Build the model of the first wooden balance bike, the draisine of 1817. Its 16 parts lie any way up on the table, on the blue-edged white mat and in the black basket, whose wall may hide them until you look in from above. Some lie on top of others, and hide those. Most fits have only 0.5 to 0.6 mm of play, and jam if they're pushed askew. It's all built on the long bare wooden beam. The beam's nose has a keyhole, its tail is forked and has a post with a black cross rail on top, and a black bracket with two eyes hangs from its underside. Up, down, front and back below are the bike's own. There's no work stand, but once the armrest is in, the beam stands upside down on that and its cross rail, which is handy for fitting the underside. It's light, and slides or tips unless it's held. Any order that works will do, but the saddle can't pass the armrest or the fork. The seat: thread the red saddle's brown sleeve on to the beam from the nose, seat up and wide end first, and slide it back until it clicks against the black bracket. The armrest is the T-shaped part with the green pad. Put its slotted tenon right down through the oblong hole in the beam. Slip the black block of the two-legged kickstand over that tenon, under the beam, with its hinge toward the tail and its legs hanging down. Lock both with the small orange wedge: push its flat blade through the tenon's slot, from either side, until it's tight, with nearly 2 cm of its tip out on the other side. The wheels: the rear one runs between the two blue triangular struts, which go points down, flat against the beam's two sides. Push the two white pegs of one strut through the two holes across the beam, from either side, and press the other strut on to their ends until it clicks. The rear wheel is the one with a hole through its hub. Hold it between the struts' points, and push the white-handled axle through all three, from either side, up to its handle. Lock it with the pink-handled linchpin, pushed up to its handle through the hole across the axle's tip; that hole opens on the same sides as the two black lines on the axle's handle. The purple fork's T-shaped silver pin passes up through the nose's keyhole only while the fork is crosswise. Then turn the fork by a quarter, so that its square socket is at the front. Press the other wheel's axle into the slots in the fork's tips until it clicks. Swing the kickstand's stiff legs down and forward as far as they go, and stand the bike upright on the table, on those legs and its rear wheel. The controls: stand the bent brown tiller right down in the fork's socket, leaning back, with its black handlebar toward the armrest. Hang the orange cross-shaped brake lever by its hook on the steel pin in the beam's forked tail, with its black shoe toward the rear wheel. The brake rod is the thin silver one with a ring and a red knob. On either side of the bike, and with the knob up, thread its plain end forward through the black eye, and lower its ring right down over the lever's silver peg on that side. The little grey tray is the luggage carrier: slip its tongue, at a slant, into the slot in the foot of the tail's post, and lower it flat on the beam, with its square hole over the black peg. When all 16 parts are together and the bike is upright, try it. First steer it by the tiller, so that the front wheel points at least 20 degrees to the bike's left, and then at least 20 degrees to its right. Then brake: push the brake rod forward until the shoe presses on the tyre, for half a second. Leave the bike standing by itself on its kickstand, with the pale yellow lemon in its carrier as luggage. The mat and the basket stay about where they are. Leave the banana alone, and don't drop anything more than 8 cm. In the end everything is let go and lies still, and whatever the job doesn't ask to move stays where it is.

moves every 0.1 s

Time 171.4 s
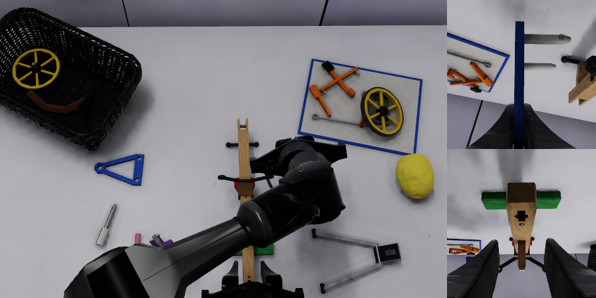C566 R508714297499571570400500499035 L526708347505576565402515490005

L494507508510509519495
L494504506508506513495
L492503504505504508495
L492503501503503504495
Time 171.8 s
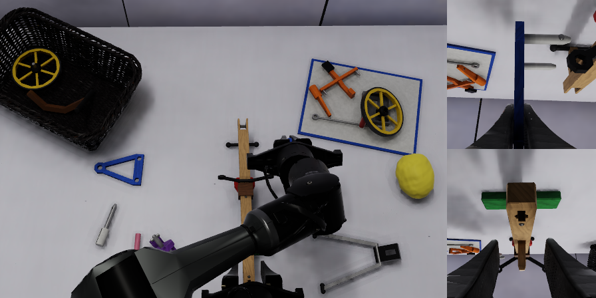C566 R508714297499571570400500499035 L523710348499572570400502496005

L493501500502502502495
L494497502
L495495504
L495496504503501499495
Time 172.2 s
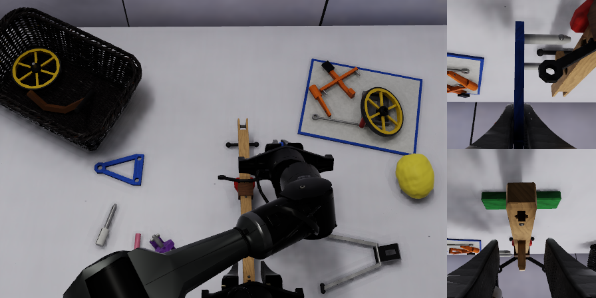C566 R508714297499571570400500499035 L520710347498572569400500497005

L497497504
L499497505
L501496505
L503496504502502500495
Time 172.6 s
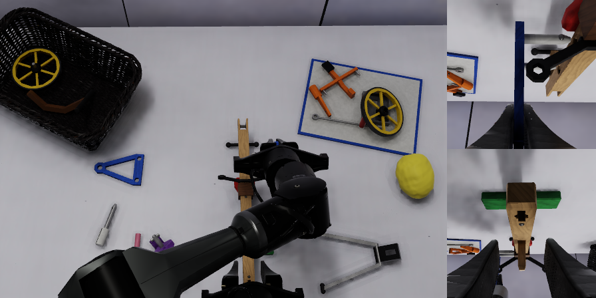C566 R508714297499571570400500499035 L518710347498572570400500496005

L503496504
L503496504
L503496504
L503496503
L503497503
L502498502
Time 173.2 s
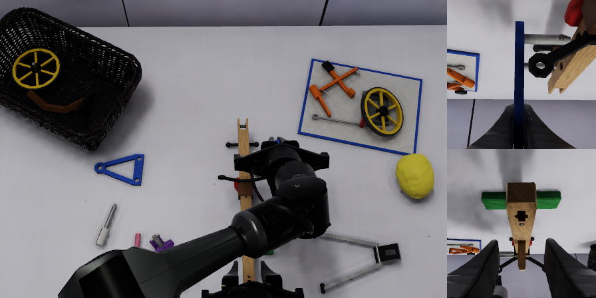C566 R508714297499571570400500499035 L519710348498571570400501497005

L502499501
hold
hold
hold
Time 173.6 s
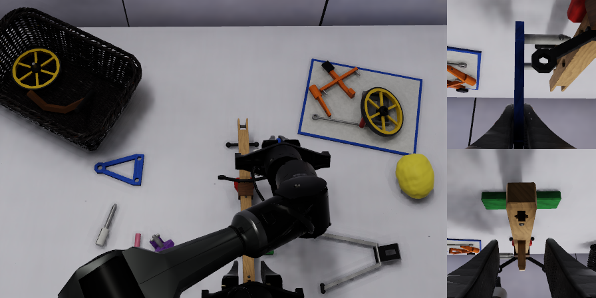C566 R508714297499571570400500499035 L519709348499571571400501498005

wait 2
R500506507
R500511513
R500514515
R499514514
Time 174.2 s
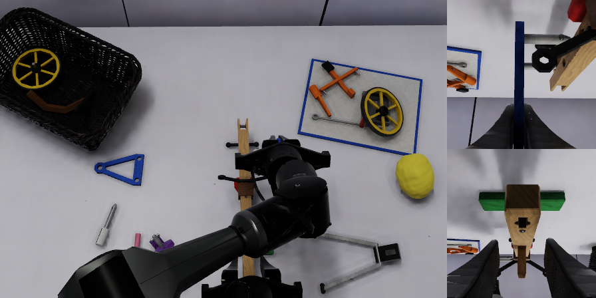C566 R507717301500570571400501499035 L519709348499571571400501498005

R499512512
R499511509
R499509508
R499508507
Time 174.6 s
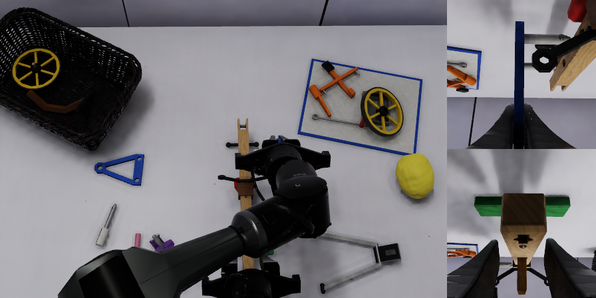C566 R507720303500570571400501498035 L519709348499571571400501498005

R499508507
R499508507
R499507506
R499505504499500502466
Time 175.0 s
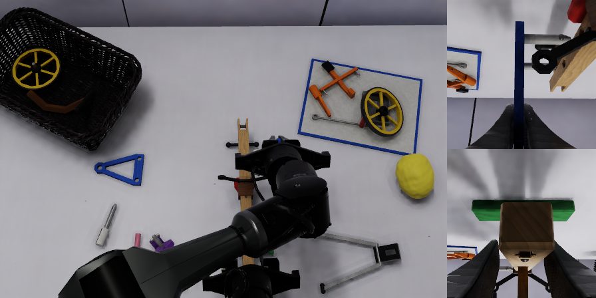C566 R508722305500570571400501498028 L519709348499571571400501498005

R499503502499500502466
R499502501499500502481
R500502501499500501484
R500502501499500501484
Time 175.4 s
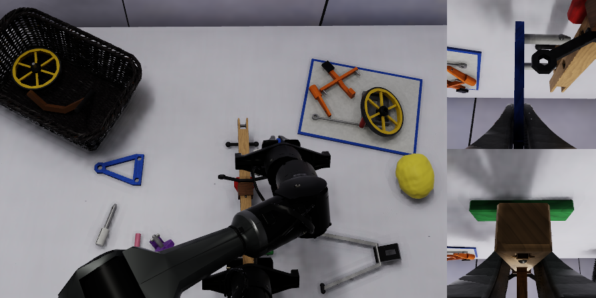C566 R507722306499570571400500499018 L519709348499571571400501498005

R500502501499500500484
R500502500
R501502500
R500502500
R500502500
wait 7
L498501500501501500495
L496503499
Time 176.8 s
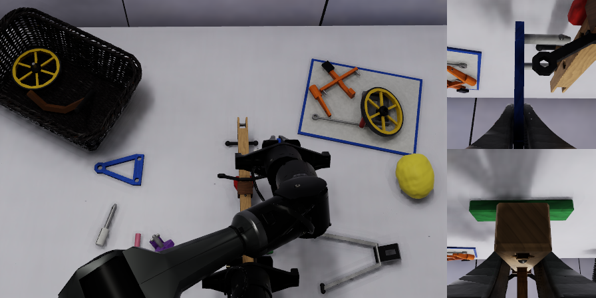C566 R507722306499570571400500499018 L519710348499570571400500498005

L496503499
L497501499
L498497500
L498496500
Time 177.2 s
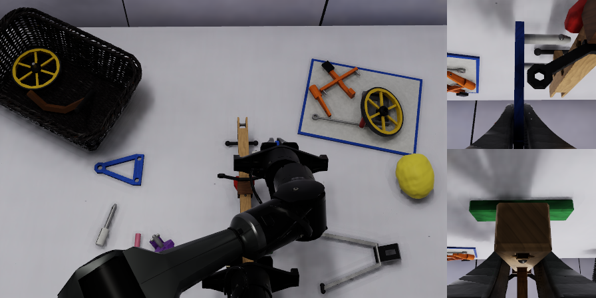C566 R507722306499570571400500499018 L519711348499570571400500499005

L498496500
L498497500
L498498500
hold
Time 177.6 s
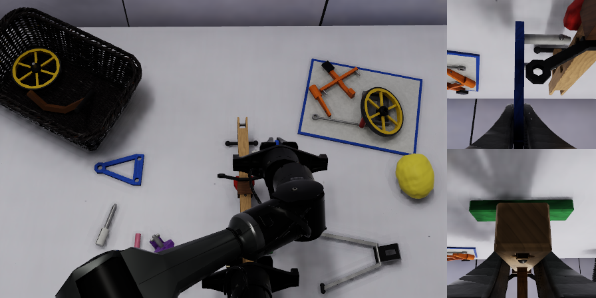C566 R507722306499570571400500499018 L519710348500570571400500499005

hold
hold
hold
L498500500501500501495
L496499500
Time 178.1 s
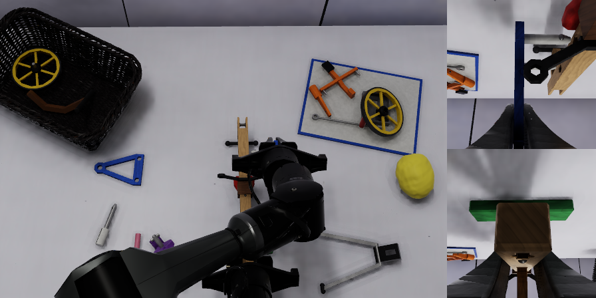C566 R507722306499570571400500499018 L518710348499570572400500499005

L495500500
L494499500
L494500501
L493500500
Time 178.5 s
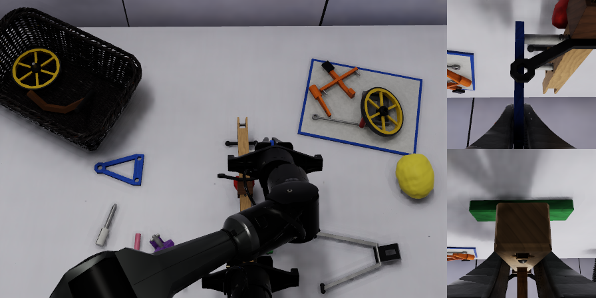C566 R507722306499570571400500499018 L516710348500569572400500499005

L495500500
L497500500
hold
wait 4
L496501500
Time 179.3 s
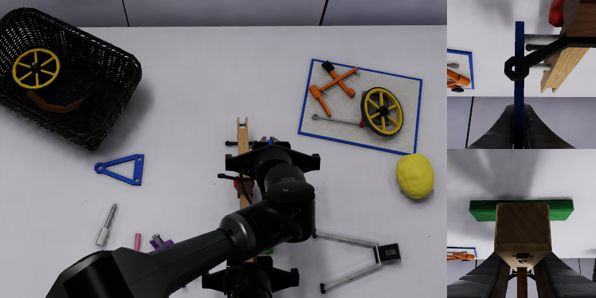C566 R507722306499570571400500499018 L516710348500569572400501499005

L493501500
L489501500
L487501499
L488501499
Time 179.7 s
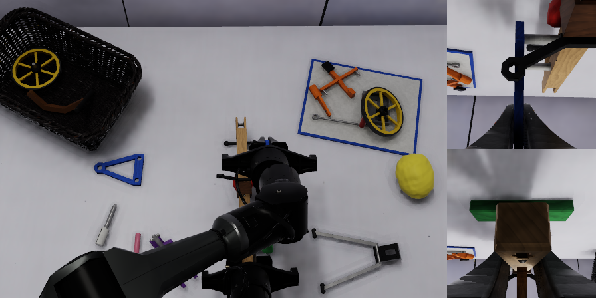C566 R507722306499570571400500498018 L515710348503569572400503501005

L487502499499498502495
L485502499499497503495
L485502499499497503495
L485502499499498502495
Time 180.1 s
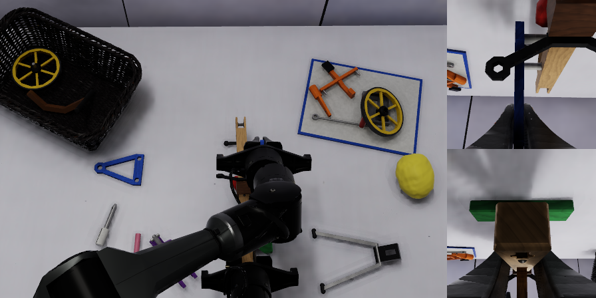C566 R507722306499570571400500498018 L513710348502569572400502501005

L485502499
L487502499499498502495
L488502499499498503495
L489503499499498504495
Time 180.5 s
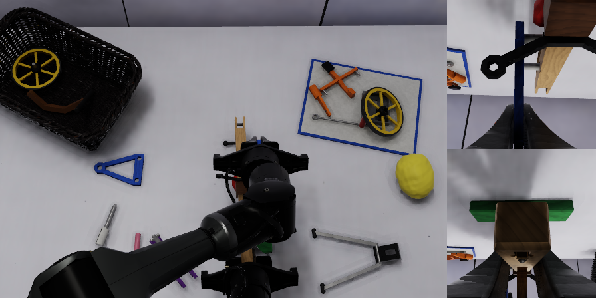C566 R507722306498570571400500498018 L512709348504569572400504501005

L489503499499498504495
L489503499499498504495
L489502499499498504495
L490502499499498504495
L491502499500498504495
L492502499500498504495
R502500500 L493502499500499503495
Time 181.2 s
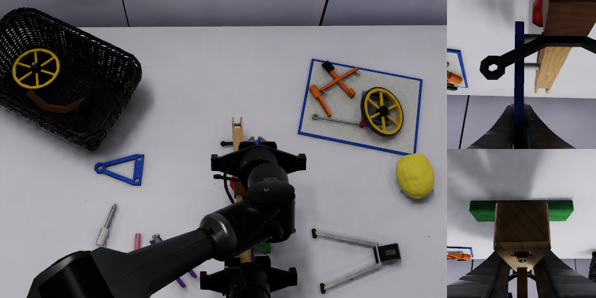C566 R506722306497570571400500496018 L511709348502569572400503500005

R503500500 L495502499
R503500500 L496502500
R503500500 L497502500
R503500500 L497502500
R503500500 L497502500
R503500501 L497502500
R503500501 L497502500
R503500501 L498501500
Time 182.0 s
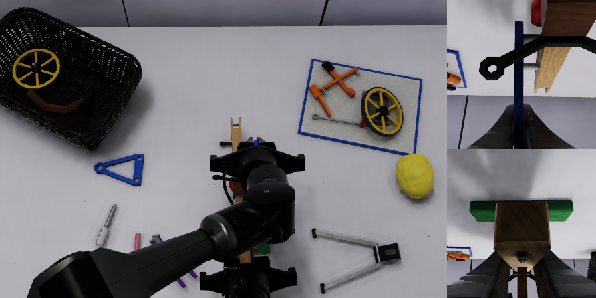C566 R506722306497570571400500496018 L510709348501569572400502500005

R503500501 L498501500
R503500501 L498501500
R503500500 L498501500
R503500501 L498501500
R502500501 L498501500
L498501500
L498501500
L498501500
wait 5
L499501500499499501496
L499501500499498501496
L499501501499497501496
R502500501 L500500501500497501496
R502500501 L501500501500497500496
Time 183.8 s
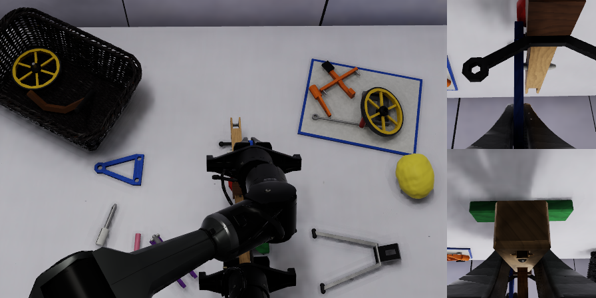C566 R506722306497570571400499497018 L507710348496569572400497497005

R502499501 L506500501500497498496
R502499501 L511500501500499496496
R502500501 L510500501500500495496
R502500501 L509500501500501495496
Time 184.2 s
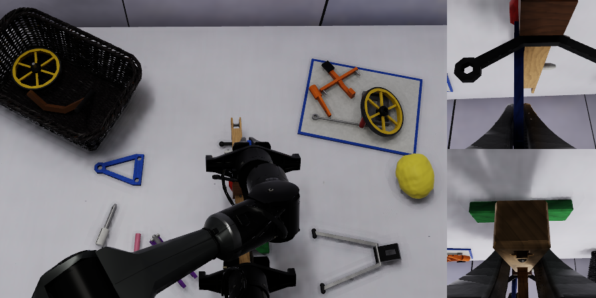C566 R506722306497570571400499497018 L507710348494569572400496496005

R502499501 L509500501500502494496
R502500501 L508500501500503494496
R502500501 L508500500501503494496
L507500500501503495496
L508500500501503496496
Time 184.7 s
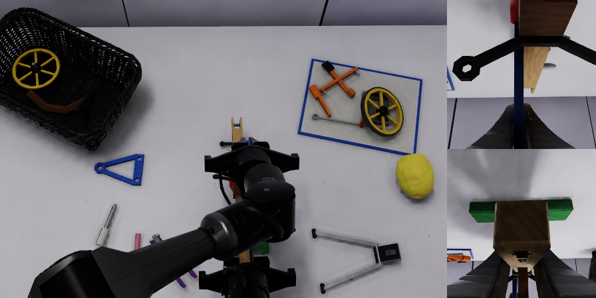C566 R506722306497571571400498498018 L507710348496569572400498496005

L508500500500503497496
L507499500500502497496
L507499500
L506499500
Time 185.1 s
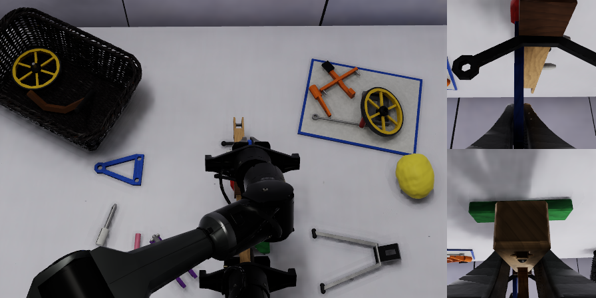C566 R506722306497571571400498499018 L508710348498569572400499497005

L505499500
L504500499
R500500500501498498490 L503500499
R500500500501497498490 L502500499
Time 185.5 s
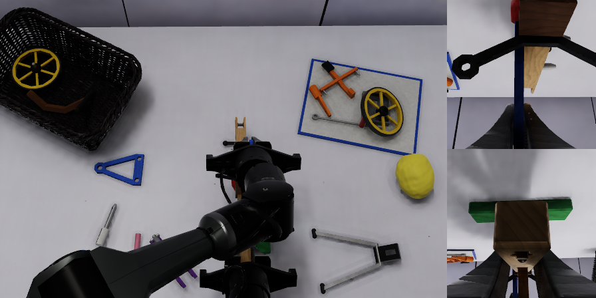C566 R506722306498571571400497499018 L508710348499569572400500498005

R500500500501497498490
R500500500501497498490
R500500500501497498490
R500500500501497498490 L501500499500500500514
R500500500501497498490 L501500500500500500511
R500500500501497498490 L501499500500500500508
R498500499500496498490 L501498501
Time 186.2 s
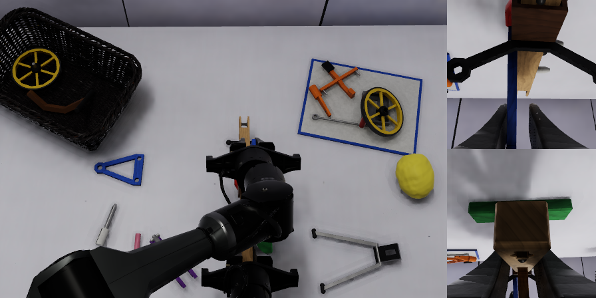C566 R507722306499570571400497501018 L508710348499570571400501497016

R497500499500496498490 L500498501
R497500499500496498490 L500498501
R497500499500496498490 L501498501
R497500499500496498490 L500498501
R497500499500496498490 L500498501
R497500499500496498490 L500498501
R497500499500496498490
R497500499500496498490
R498500499500496498490
R498500499500496498490
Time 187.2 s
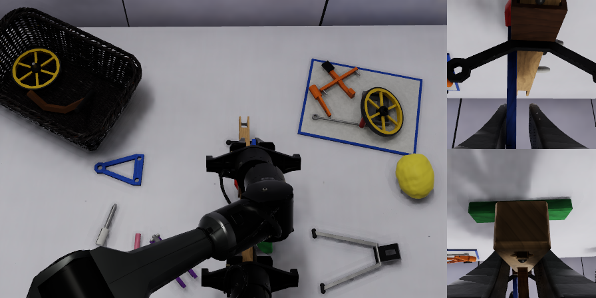C566 R507722306499570571400497501018 L508710348499570572400500498016

R498500499500497498490
R497500499500497499490
R497500499
R497500499
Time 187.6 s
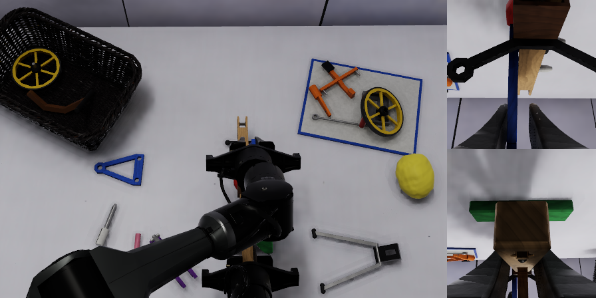C566 R507722306499570571400499499018 L508710348499570572400501498016

R497500499
R497500499
R499500499
R500500499500500500490
R500500500500500500514
R500500500500500500511
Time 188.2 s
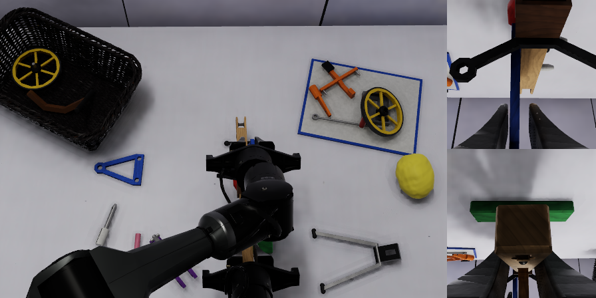C566 R508723306499571571400500499024 L508710348499570572400501498016

R499500500500500500508
R493495501
R491493501502500503500
R491493501502500503500
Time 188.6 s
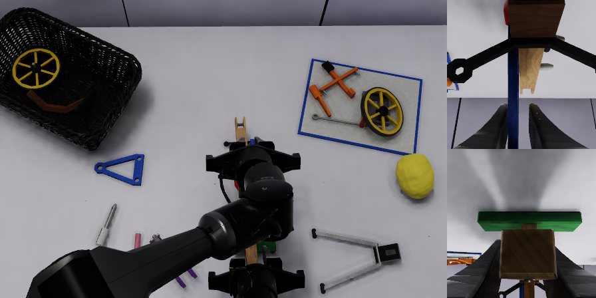C566 R510724306501572570400502499028 L508710348499570572400500498016

R491493501501500503500
R493494501
R496496501
R498497500
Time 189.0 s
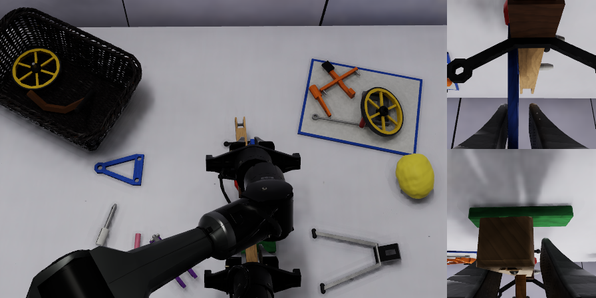C566 R508723306500571570400500500028 L508710348499570572400500497016

R499498500
R500498500
R500498500
hold
R499492493 L501494492
R499485485 L502487484
R501474477500499501500 L502475472
R503467473499499502500 L500468463498500500500
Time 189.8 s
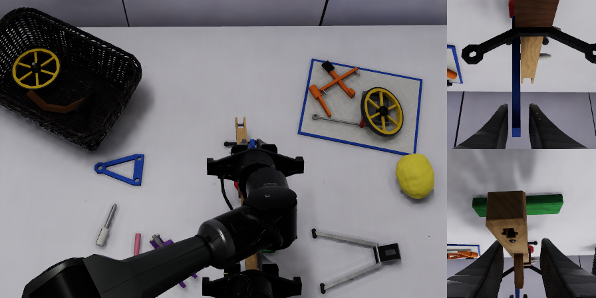C566 R507717301498571571400497500028 L509704344499569573400500498016

R511463483498499505500 L488477474495494498500
R520464495497499507500 L477489488493489497500
R525467503496499509500 L470498499492486497500
R527469505497498510494 L467501505492485497507
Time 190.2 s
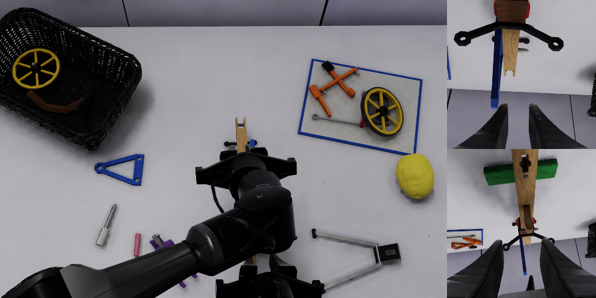C566 R512703299490571570401487499027 L503699340493573568401502487017

R527471503497497512494 L468501507492485496507
R526472502498497512500 L470501507493485495500
R527473501499496513500 L470504505492485494500
R528474499501496514500 L469507504491485494500
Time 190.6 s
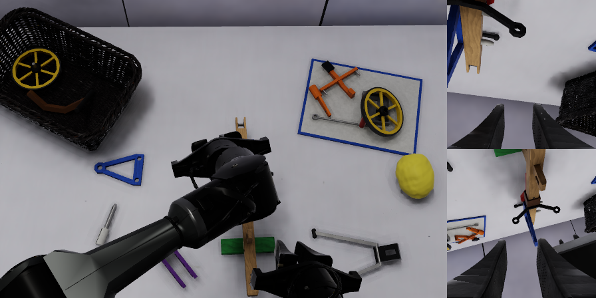C566 R522691300479569570404472498023 L492700343485578560404504471022

R527477498501496513500 L472508503491486494500
R525486506500502513500 L470514501490485494500
R523495514498508512500 L467520500488484493500
R516501513497508509500 L475518499490488494500
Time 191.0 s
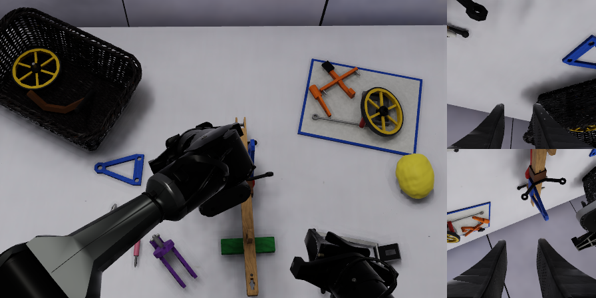C566 R531686302473564572408460502023 L482703345480585550411506455022

R516505516496511510500 L474521497489487494500
R519506520495514511500 L469525496487485493500
R523507524495517513500 L466529493486482492500
R525507525495518514500 L464531492485481491500
